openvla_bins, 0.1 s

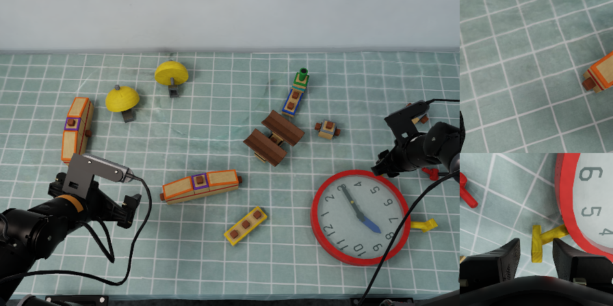R 347 17 871, -5 15 99, -91 41 -11, 38. L -219 69 738, 20 -16 97, 94 32 -14, 98. Camera 852, 0 -40 -92

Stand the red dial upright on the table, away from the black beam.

128 128 128 128 128 128 85 128 128 128 128 128 128 255
